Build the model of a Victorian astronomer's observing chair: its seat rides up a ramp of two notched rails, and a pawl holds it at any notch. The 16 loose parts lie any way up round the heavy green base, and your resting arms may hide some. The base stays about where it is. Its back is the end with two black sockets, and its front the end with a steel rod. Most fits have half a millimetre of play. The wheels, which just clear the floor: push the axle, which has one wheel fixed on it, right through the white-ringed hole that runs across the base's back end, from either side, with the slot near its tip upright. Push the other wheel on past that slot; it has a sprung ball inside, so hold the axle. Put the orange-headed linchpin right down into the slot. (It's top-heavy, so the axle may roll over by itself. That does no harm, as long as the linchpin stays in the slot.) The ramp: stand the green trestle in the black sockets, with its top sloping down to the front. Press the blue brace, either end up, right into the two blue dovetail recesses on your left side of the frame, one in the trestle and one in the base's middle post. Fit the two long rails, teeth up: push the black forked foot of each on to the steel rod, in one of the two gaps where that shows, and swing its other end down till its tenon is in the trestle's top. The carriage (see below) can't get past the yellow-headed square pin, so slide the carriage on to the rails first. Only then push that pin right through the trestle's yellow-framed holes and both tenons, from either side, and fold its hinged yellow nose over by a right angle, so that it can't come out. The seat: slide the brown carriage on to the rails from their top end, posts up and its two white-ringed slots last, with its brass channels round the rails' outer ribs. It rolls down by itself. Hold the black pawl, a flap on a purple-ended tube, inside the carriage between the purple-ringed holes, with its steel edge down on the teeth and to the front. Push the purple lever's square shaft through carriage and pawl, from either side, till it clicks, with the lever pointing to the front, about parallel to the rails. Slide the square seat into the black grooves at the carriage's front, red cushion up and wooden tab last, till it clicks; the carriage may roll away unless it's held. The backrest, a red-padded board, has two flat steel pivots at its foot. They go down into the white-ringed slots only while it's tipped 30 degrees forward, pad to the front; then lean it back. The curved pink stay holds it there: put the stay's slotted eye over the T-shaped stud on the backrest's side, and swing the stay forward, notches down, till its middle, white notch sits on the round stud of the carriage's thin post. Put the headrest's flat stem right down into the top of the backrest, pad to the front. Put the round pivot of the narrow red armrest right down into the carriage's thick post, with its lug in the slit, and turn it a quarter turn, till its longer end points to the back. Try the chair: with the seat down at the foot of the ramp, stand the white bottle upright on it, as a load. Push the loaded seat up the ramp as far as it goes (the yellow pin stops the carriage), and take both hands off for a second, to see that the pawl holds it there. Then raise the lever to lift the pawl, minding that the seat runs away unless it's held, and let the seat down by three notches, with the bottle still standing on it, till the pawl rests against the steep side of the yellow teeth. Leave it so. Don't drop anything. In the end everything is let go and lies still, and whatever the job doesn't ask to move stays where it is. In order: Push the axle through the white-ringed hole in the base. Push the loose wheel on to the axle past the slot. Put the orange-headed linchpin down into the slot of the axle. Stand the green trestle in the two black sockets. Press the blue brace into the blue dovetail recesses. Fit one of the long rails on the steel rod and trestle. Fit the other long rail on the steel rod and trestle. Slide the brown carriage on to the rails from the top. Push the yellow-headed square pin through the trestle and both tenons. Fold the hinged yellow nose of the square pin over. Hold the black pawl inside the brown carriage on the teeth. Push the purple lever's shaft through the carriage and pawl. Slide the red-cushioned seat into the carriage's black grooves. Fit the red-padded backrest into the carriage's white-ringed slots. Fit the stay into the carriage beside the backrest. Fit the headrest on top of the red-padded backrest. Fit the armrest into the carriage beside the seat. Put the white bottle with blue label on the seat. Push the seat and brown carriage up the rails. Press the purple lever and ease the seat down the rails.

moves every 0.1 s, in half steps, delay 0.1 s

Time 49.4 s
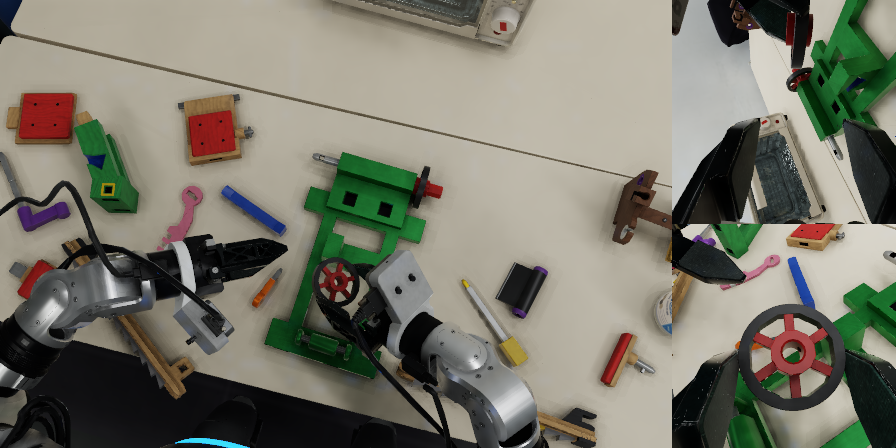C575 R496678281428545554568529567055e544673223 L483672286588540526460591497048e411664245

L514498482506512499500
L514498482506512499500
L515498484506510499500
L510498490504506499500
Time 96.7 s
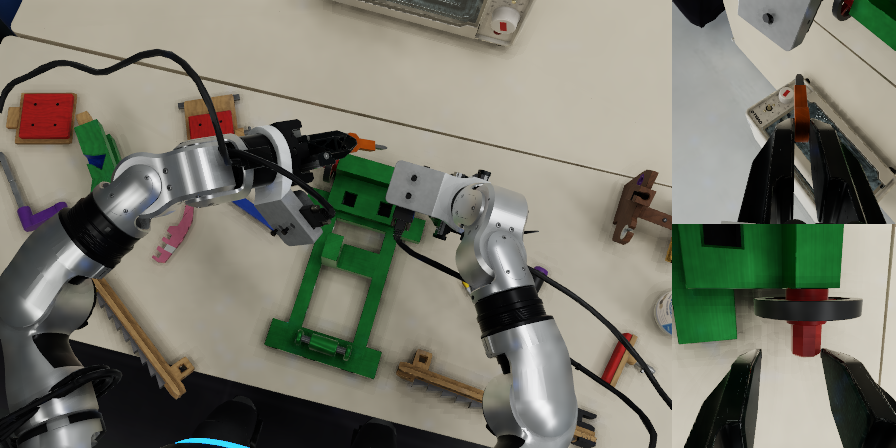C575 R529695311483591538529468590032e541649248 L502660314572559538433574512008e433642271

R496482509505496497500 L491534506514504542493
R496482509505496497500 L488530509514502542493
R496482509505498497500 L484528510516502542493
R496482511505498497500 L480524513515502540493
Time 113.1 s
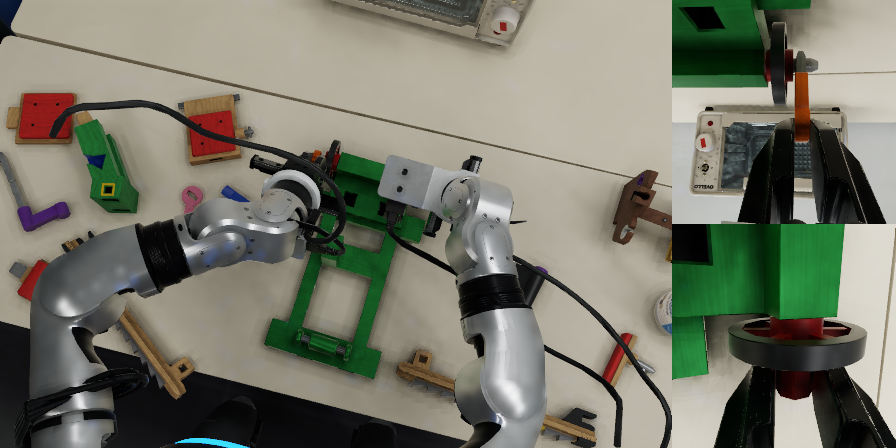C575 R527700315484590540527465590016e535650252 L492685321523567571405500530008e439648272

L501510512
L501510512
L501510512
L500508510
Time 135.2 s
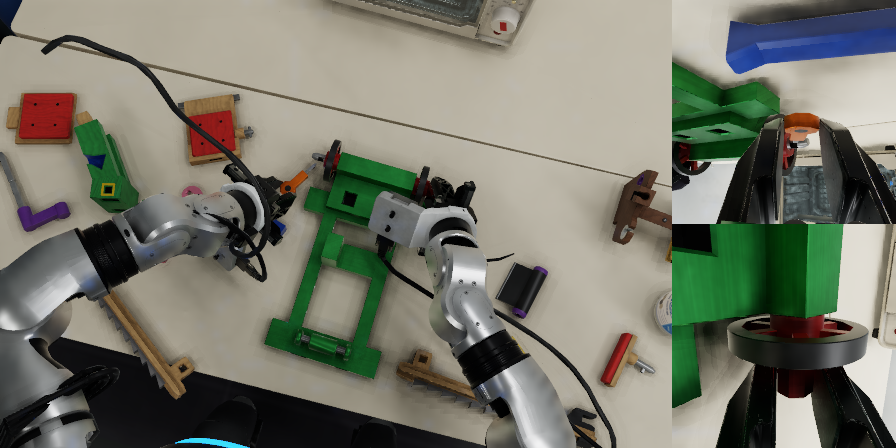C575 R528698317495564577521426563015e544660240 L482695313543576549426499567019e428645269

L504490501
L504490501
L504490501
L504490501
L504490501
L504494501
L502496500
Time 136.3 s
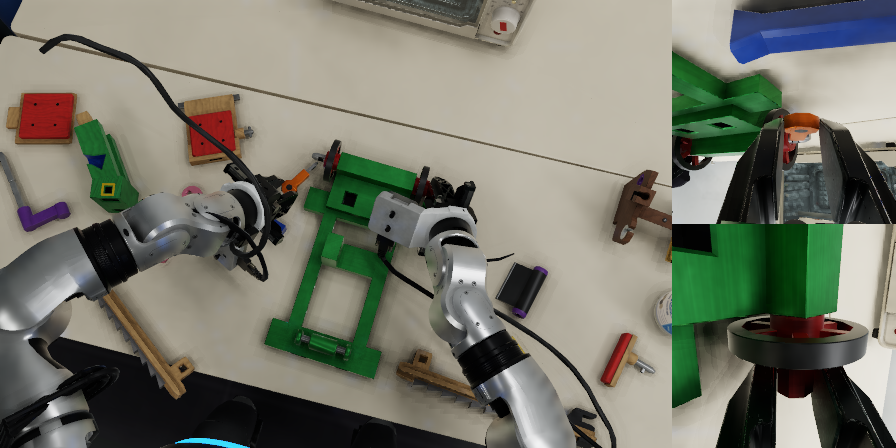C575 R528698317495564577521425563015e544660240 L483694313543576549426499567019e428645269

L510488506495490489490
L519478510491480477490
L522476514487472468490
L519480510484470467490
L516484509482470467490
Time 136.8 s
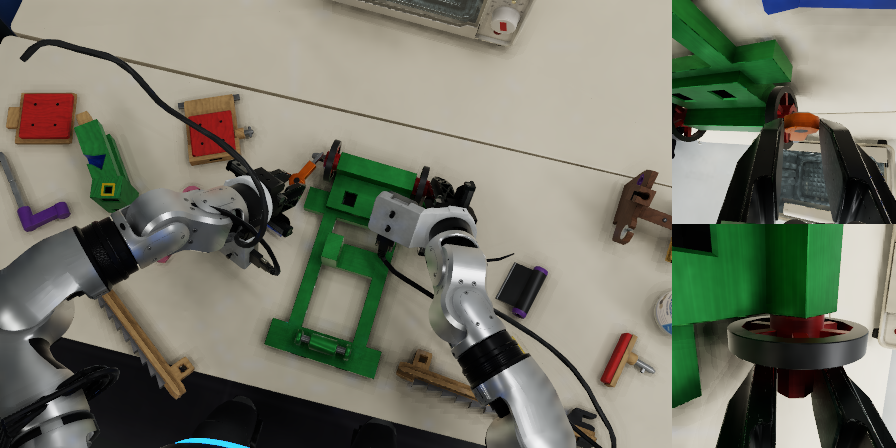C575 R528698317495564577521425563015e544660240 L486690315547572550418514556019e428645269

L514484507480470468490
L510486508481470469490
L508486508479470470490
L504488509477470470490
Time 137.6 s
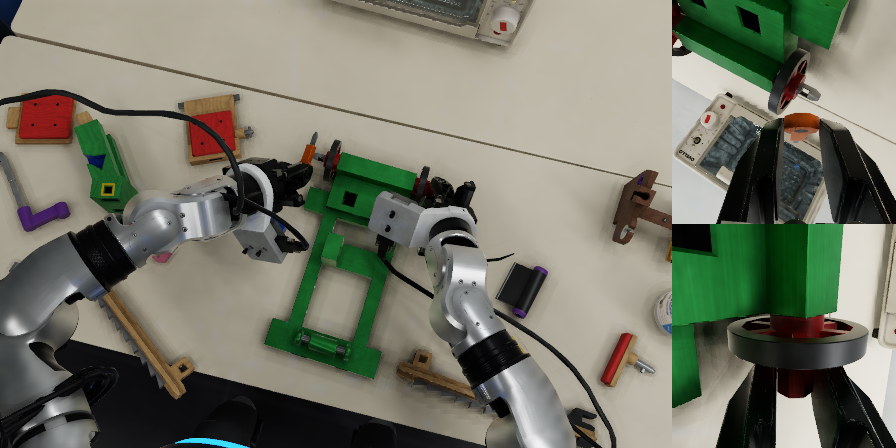C575 R528698317495564577521425563015e544660240 L488686318553568551416552517019e427649268

L493498504471472474490
L492500502470474474490
L490500502470474474490
L491502498469476472490
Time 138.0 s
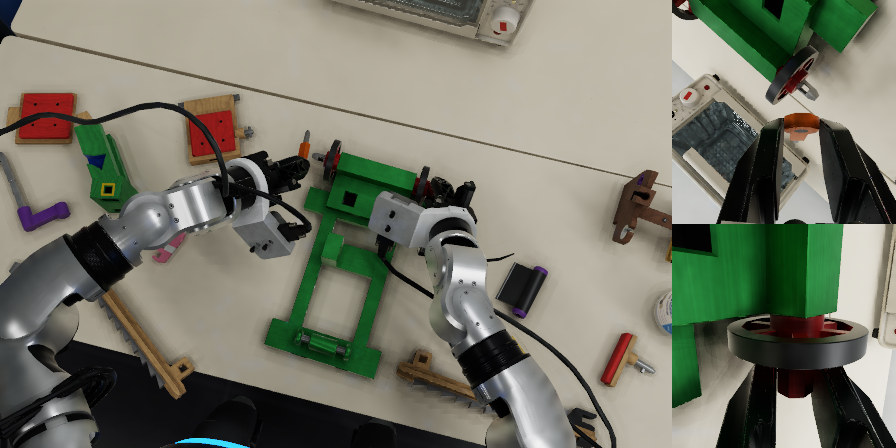C575 R528698317495564577521425563015e544660240 L487685318555568548425565494019e426651267

L494504493467478473490
L497502488467480471490
L501502485467484471490
L506500482466488469490
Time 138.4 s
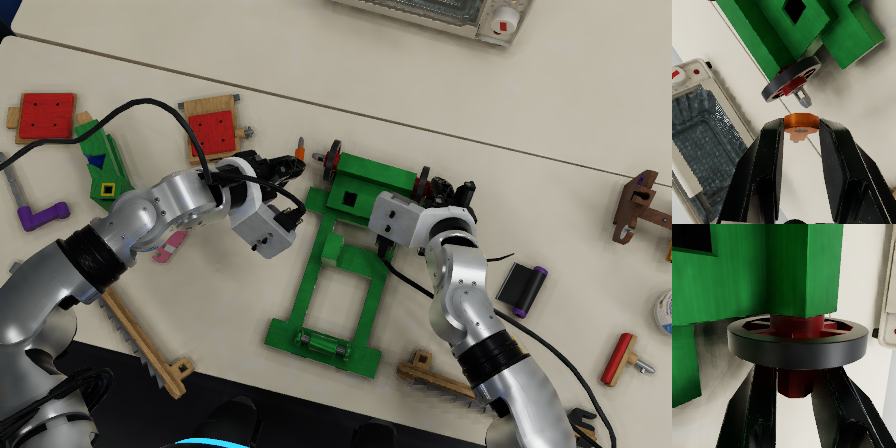C575 R528698317495564577521425563015e544660240 L486686316561567542438573472019e425653266

L512498479468492466490
L511496477469494464490
L513492477471494461490
L512486479473494461490
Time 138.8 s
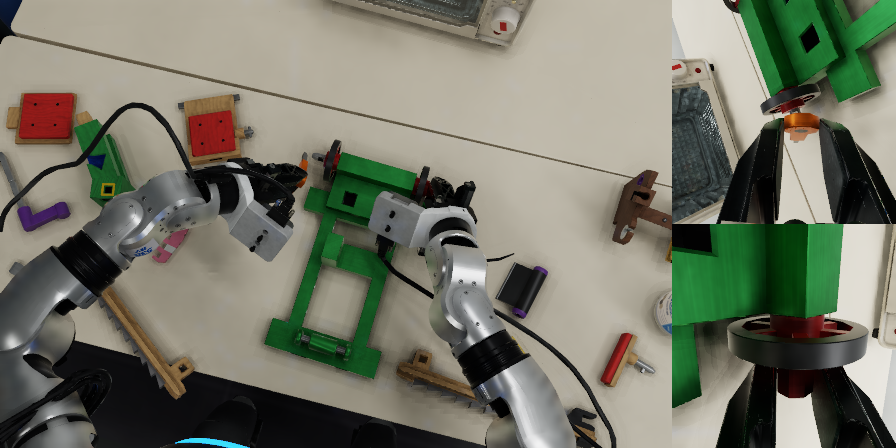C575 R528698317495564577521425563015e544660240 L488685313572561533455577455019e424655264

L509484484475494461490
L505488495475494461490
L503492503476494458490
L504500509483496471490
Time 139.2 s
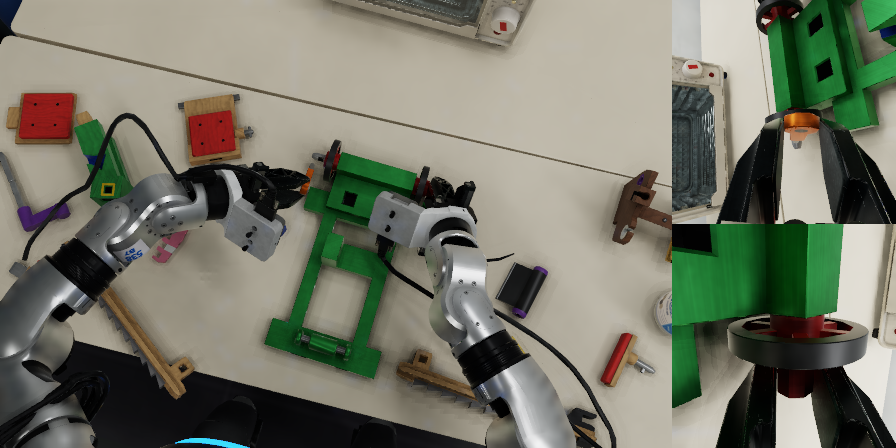C575 R528698317495564577521425563015e544660240 L489683311583548527475577442019e423658263

L504504509492498483490
L505510511496498493490
L504508509
L503506505
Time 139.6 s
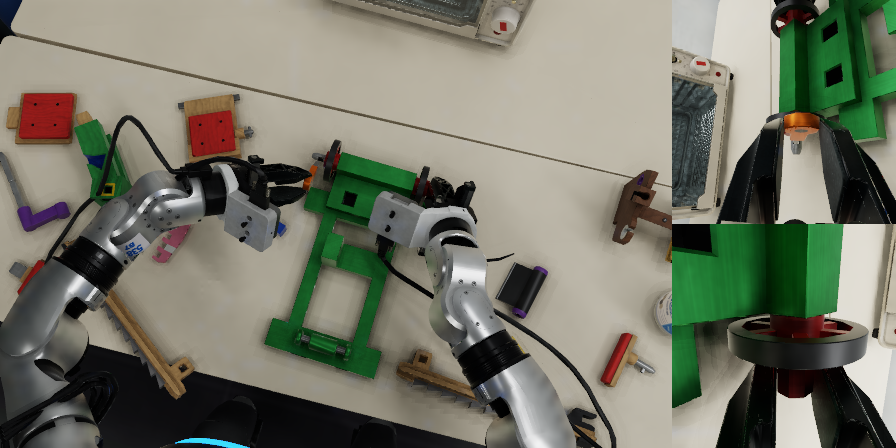C575 R528698317496564577521425563015e544660240 L490685313586543527481576438019e426660263

L500504502
hold
L503502497
L503502497
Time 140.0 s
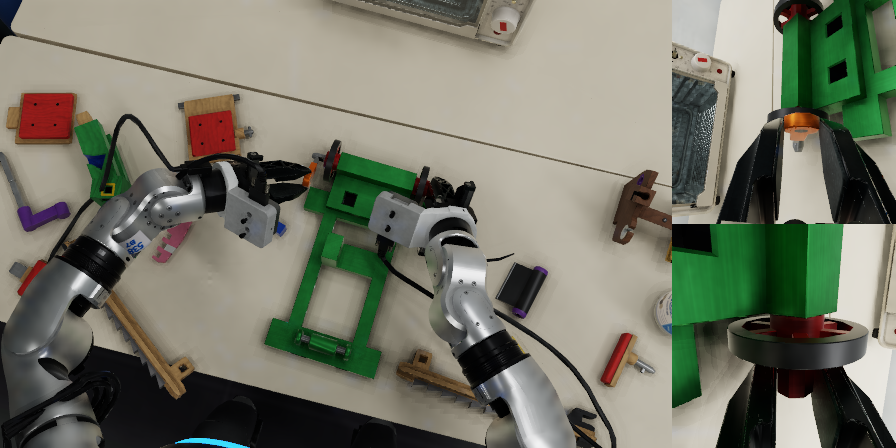C575 R528698317495564577521425563015e544660240 L489685314586543527482576438019e426660264

L503502497
L503502497
L503502497
L503502497
L503502497
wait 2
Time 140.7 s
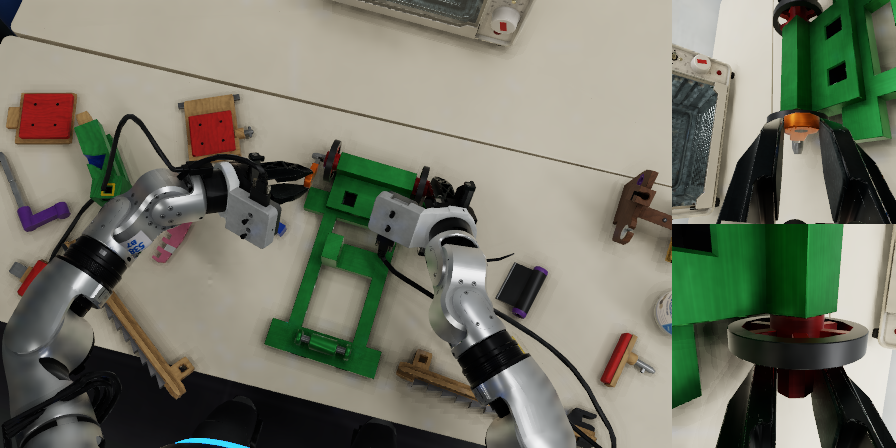C575 R528698317496564577521425563015e544660240 L490685314586543527482576438019e427660264

hold
L502502502494502501490
L505504505489502505490
L501504506490502502490
L498502502494500499490
hold
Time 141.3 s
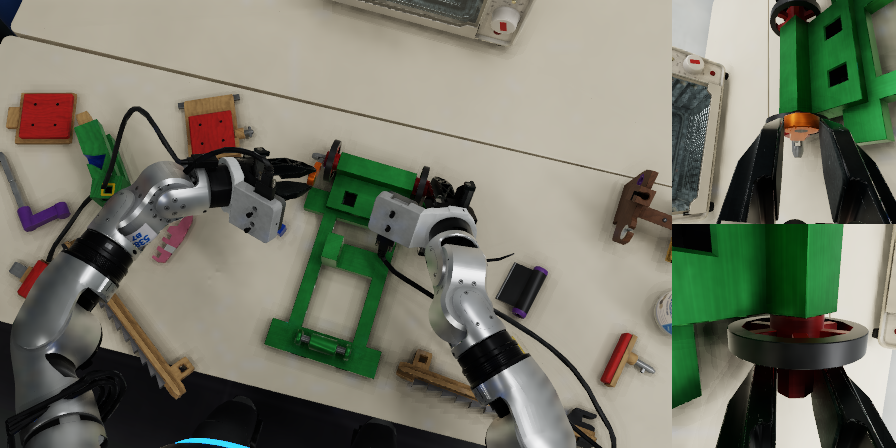C575 R528698317496564577521425563015e544660240 L491686315586545524479574436019e429660265

hold
L500502500
L500502502
L499504504
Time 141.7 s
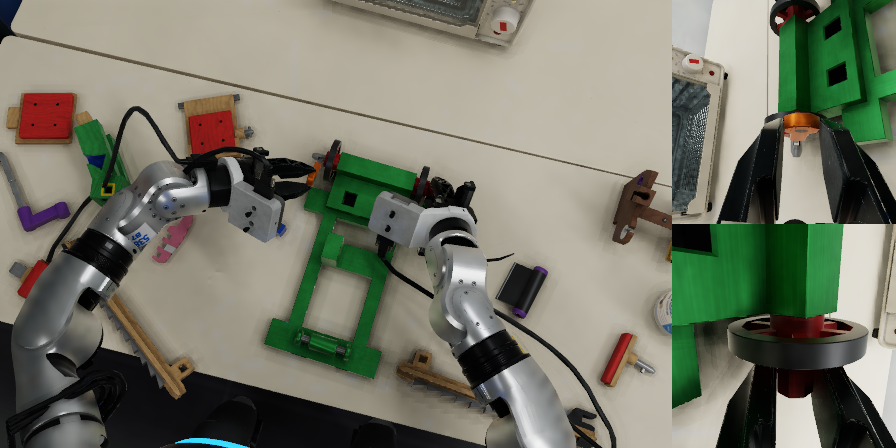C575 R528698317496564577521425563015e544660240 L491686315586545524480573435019e429660265

L501504504
L501506506
L501506506
L501506506
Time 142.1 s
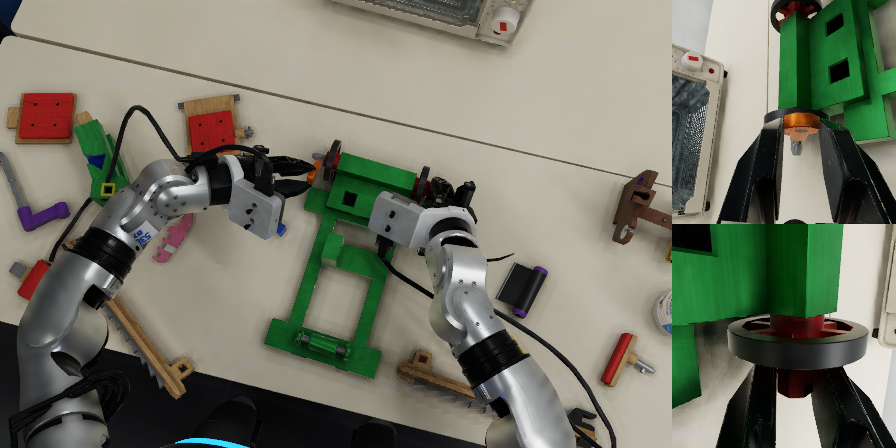C575 R528698317496564577521425563015e544660240 L491687316586545524480573435019e430660266

L501506506
L502506508
L502508508
L502508508
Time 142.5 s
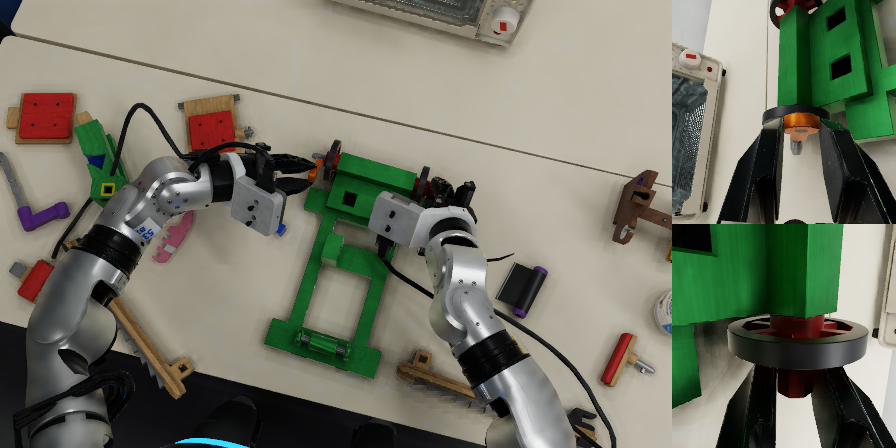C575 R528698317496564577521425563015e544660240 L491688317586545524480573435019e433661266

L502508508
L502508508
L501506506
L499508504500498502490
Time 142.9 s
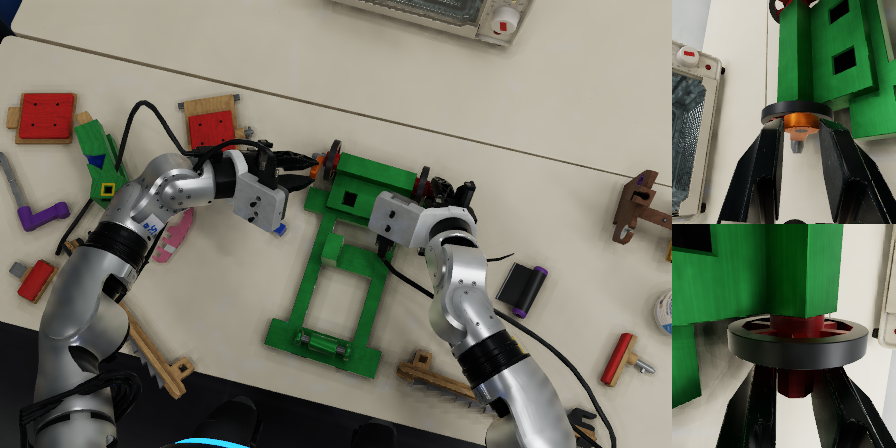C575 R528698317496564577521425563015e544660240 L491689318586544523480573435019e435661267

L497510505499496504490
L500500500500500500490
hold
hold
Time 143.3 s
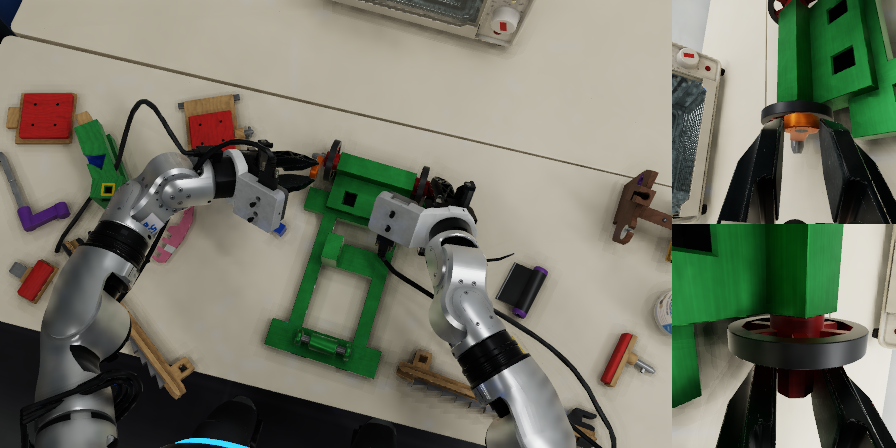C575 R528698317496564577521425563015e544660240 L491689318586545523480573435019e435661267

hold
L499506504498498502490
L497508507
L495512507
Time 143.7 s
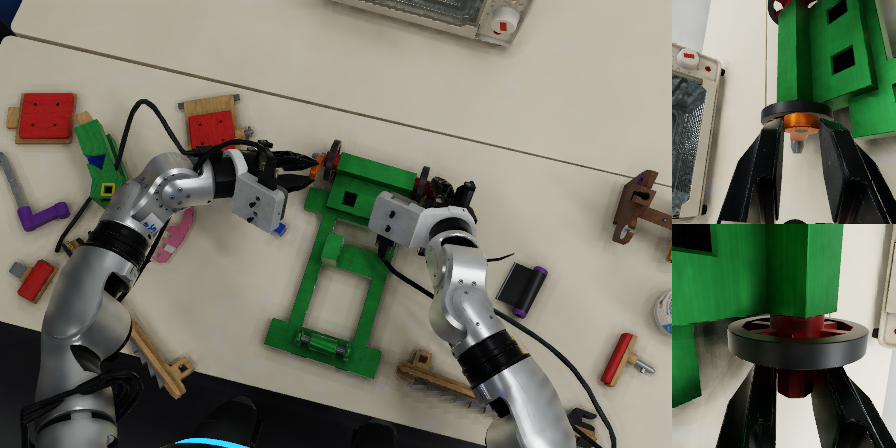C575 R528698317496564577521425563015e544660240 L491689318587545523479573436019e436661268

L495514507498494502490
L495512505497494505490
L495512505497494505490
L495512505497494503490
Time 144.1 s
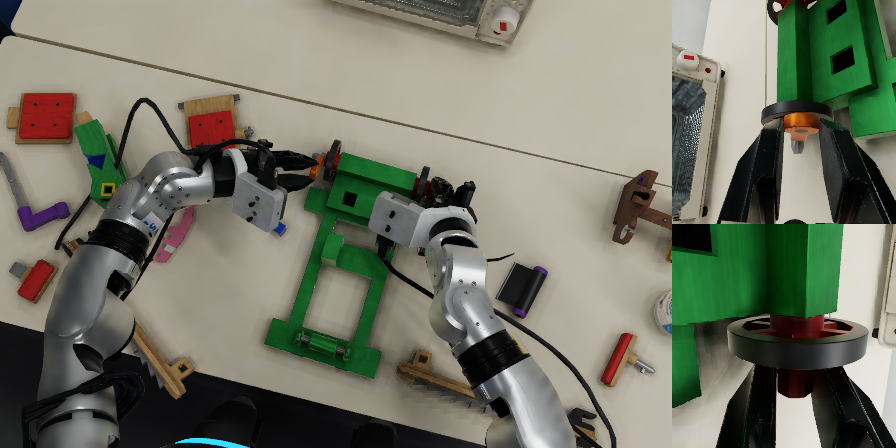C575 R528698317496564577521425563015e544660240 L491689318587545523479574436019e436660268

L495512505498494502490
L495512505498494502490
L495512505497496503490
L495512505497496503490
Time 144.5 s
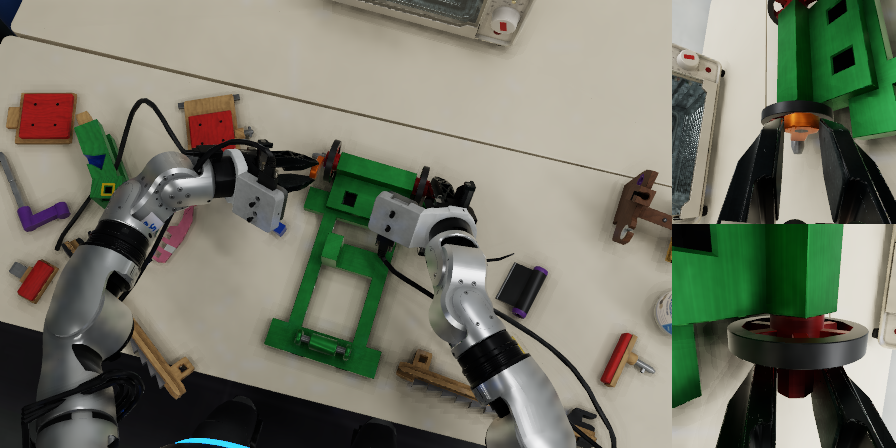C575 R528698317496564577521425563015e544660240 L491689318587544523479574436019e436661268

L495512505497496503490
L497510505497496503490
L497510505497496503490
L498504502498498502490
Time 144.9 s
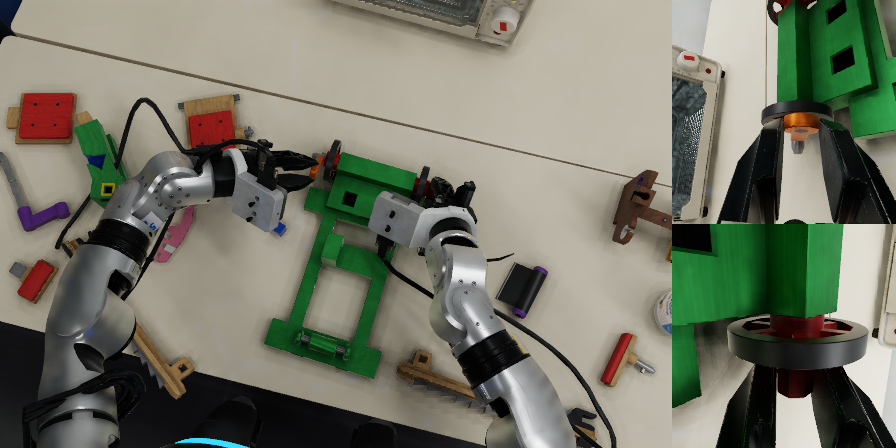C575 R528698317496564577521425563015e544660240 L491689318587544522479574436019e437660268

L502498500500500500490
L500500500500498500514
L498502500500498500512
L498502500500500500509
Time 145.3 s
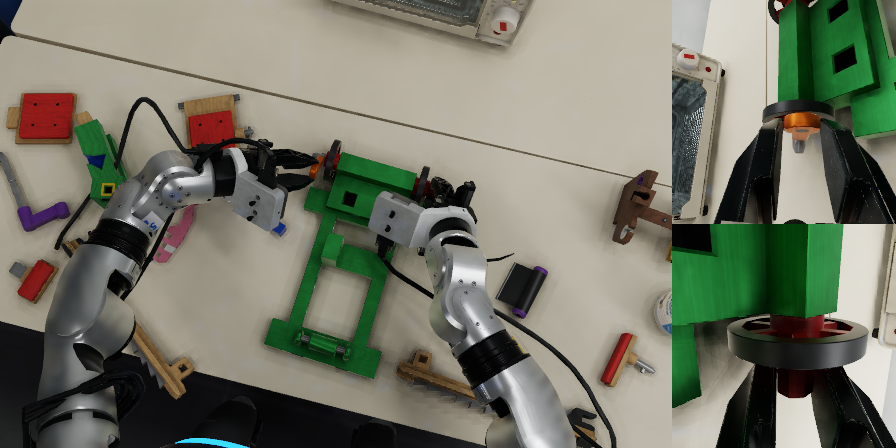C575 R528698317496564577521425563015e544660240 L492688318587544524480574436030e437660268

L498504498
L498504498
hold
hold
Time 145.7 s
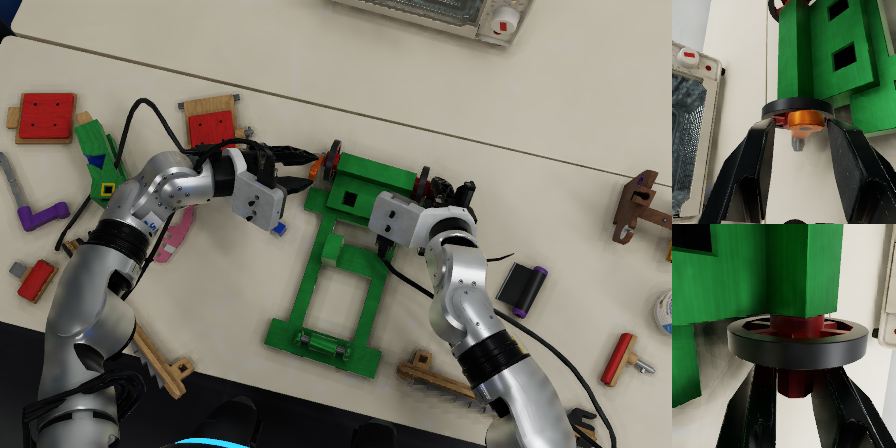C575 R528698317496564577521425563015e544660240 L491689318587544523479574436030e436660268

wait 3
L489496496
L478490495
L474488492
L479488490
L484488491
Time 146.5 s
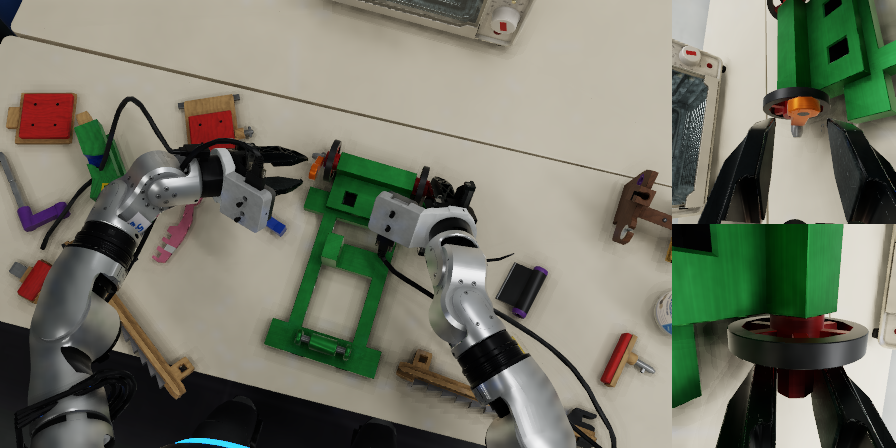C575 R528698317496564577521425563015e544660240 L487687317586545523478574436030e432660267

L487490495
L487492495
L485494495
L485494495
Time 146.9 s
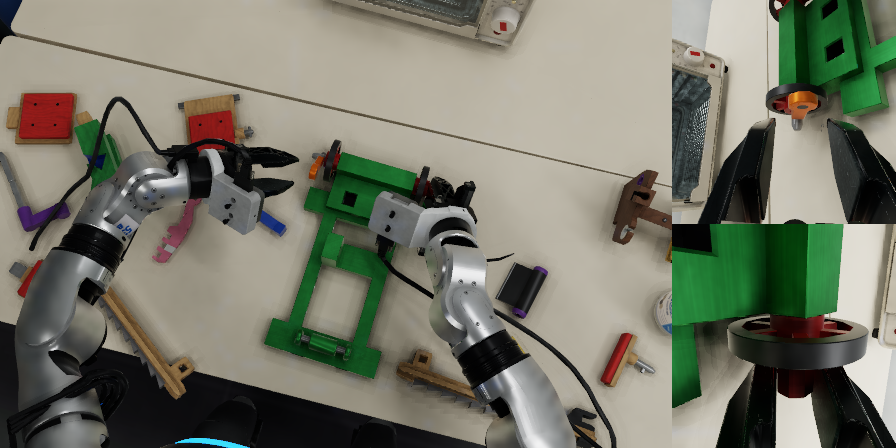C575 R528698317496564577521425563015e544660240 L485685316586545523478574436030e429659266

L487494497
L492496500
L496498501
hold
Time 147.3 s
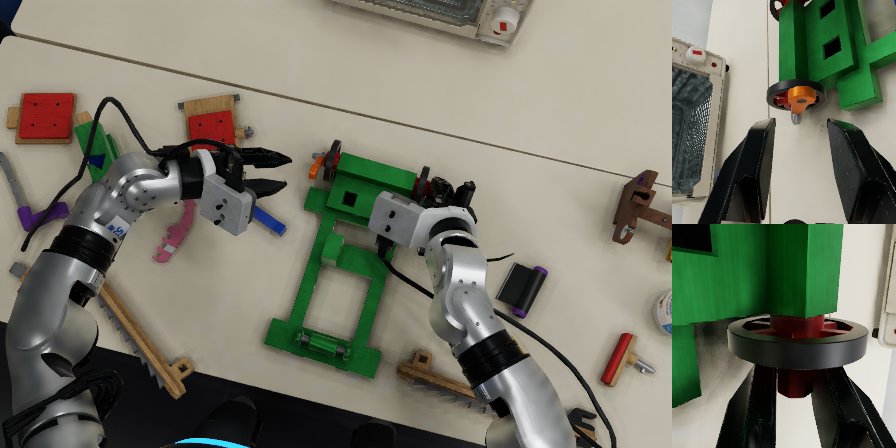C575 R528698317496564577521425563015e544660240 L483685316586545523478574436030e428659265

hold
R500500500500500500514
R502500500500500500508
R502498502500500500505
R505494503
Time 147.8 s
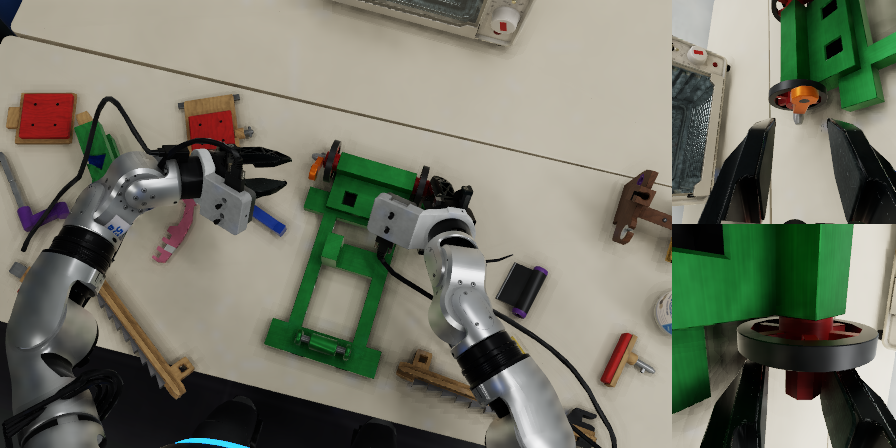C575 R528699317495565576520426564024e544660240 L483684316587545523479574436030e428659265

R505494503
R505494503
R505494503
R505494503
R505494503
R505494503
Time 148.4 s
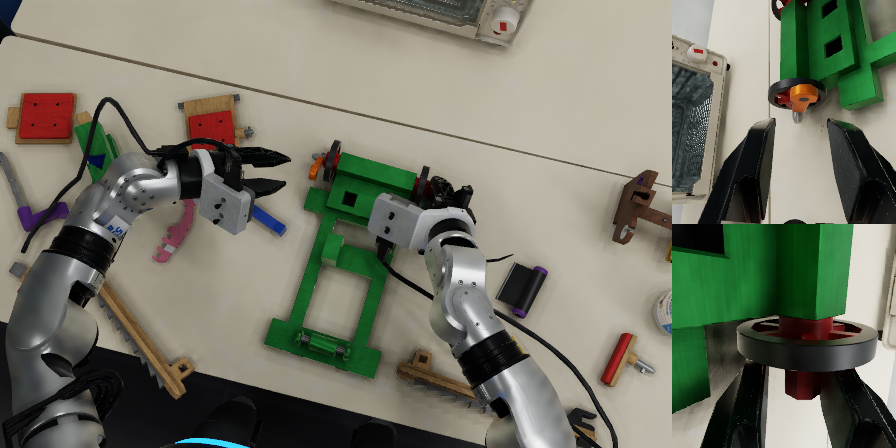C575 R528699317495565576520426564024e544660240 L483684316587545523479574436030e428659265

R505496503
R505496503
R505496503
R504496501
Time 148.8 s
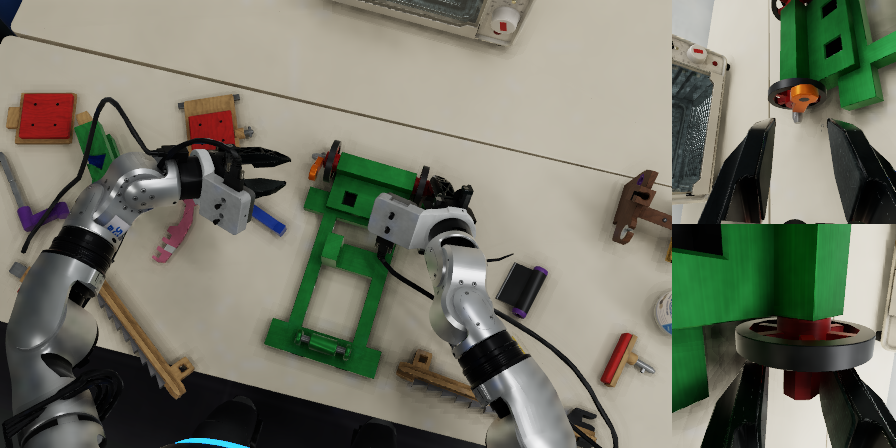C575 R528699317494565576520426564024e544660240 L483684316587545523479574436030e428659265

R502496502
R504498501
R504498501
R504498501
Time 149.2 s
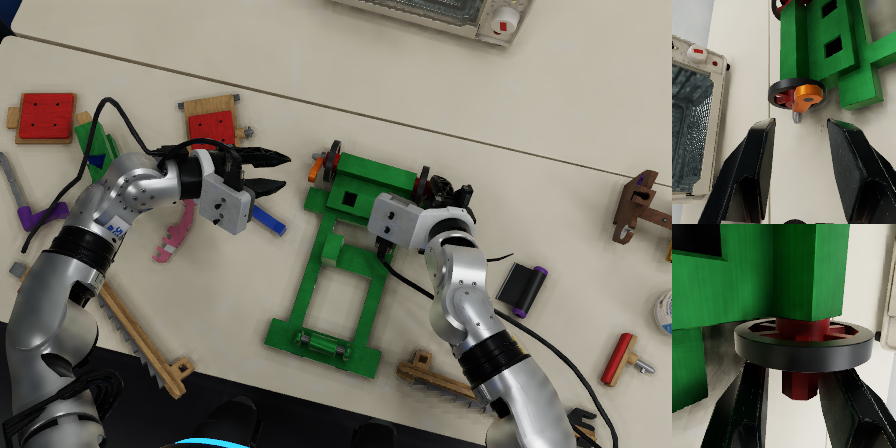C575 R528699317494565576520426564024e544660240 L483684316587545523479574436030e428659265

R504498501
R504498501
R504498501
R504498501
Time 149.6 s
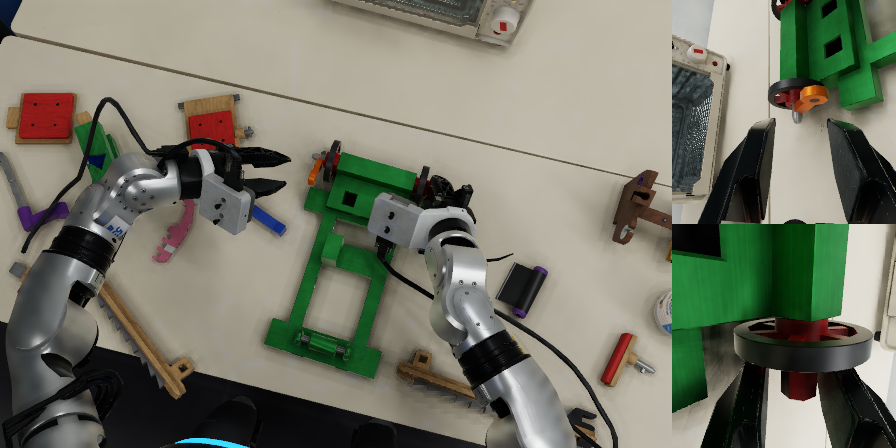C575 R528699317494565576520426564024e544660240 L483684316587545523479574436030e428659265

R504498501
R504498501
hold
hold
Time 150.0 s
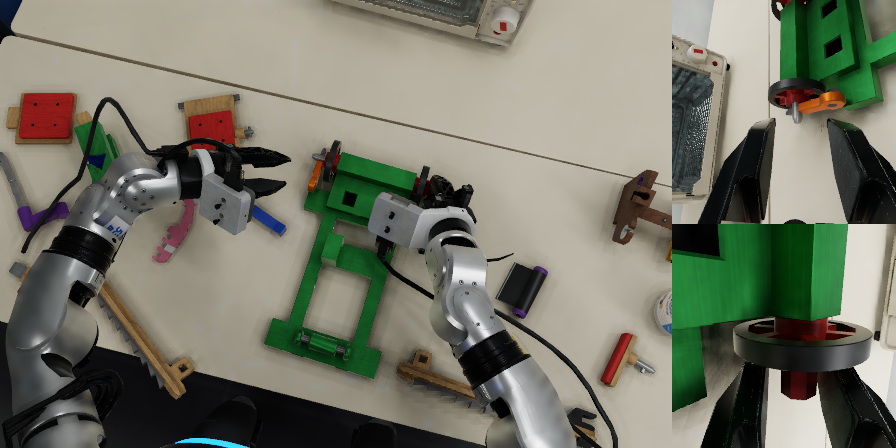C575 R528699317495565576520426564024e544660240 L483684316587545523479574436030e428659265

hold
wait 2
R509482477498504502500 L487494495508504506500
R516466453495508503500 L474486492516510515500
R514462444493508506500 L471484488518512518500
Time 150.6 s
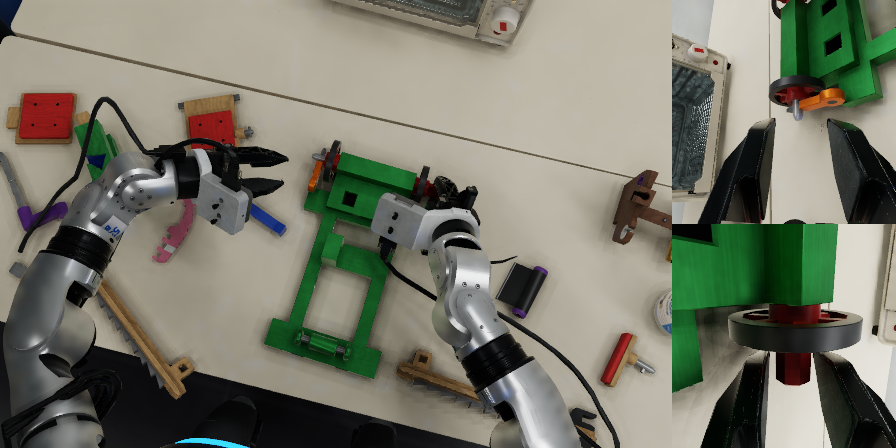C575 R531695314497565576522426564024e547659238 L481683316586546523476575439030e426658264

R520480450487514515500 L466490485520516526540
R535494457481522523500 L459490483524518532540
R546502459478526528540 L450494480526518535536
R546504459478526530540 L450498480525518537517
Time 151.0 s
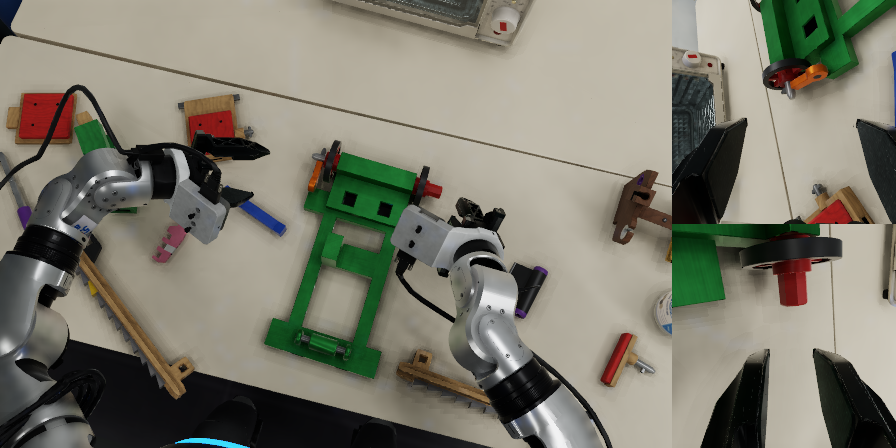C575 R537693306498572570537436567037e552657233 L473681313579557523459577451075e421653263

R540502458478526532540 L451498482525516537506
R537496457479526533525 L449500483523514540500
R533492454479524535512 L447498485523514540500
R528490453480522537500 L448498487523514540500
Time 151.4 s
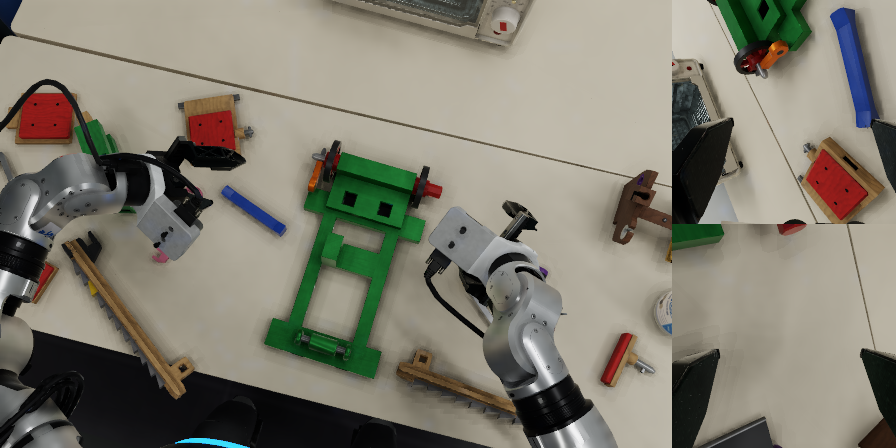C575 R544692298495579561559454566080e555654228 L463681310567570525438571466080e416648260

R522486450480520539500 L446496490523512540500
R518482451482518539500 L442496490522510542500
R515486449485518540500 L443494492522510542500
R514492452487518542500 L441494495522510542500
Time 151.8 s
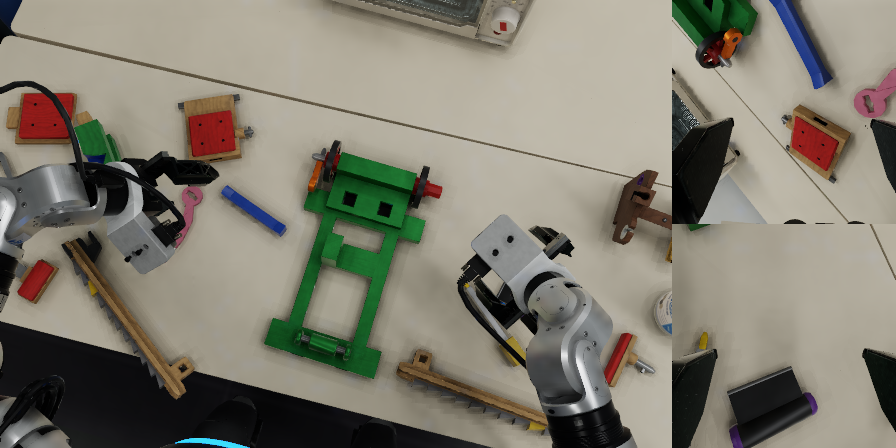C575 R548689290483583553574475562080e557652222 L454680308551581530421557479080e412643256

R514492452489518543500 L439496495522508542500
R514488454491518543500 L438496498520506543500
R512480454494516544500 L440500499520506543500
R511474457496516544500 L438504500518506545500
